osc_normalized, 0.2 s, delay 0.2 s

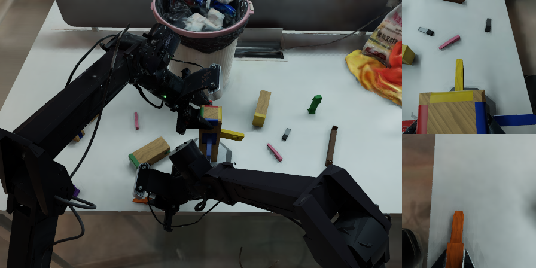R 298 135 13, 2 70 -71, 100 -3 0, 12. L 429 11 186, 2 -71 -71, -100 -2 0, 48. Camera -2 12 716, 58 2 -81, 6 -100 2

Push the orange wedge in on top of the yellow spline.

[-0.060, -0.162, 0.029, 0.015, 0.056, 0.069, 1.00, 0.000, 0.000, 0.000, 0.000, 0.000, 0.000, 0.23]
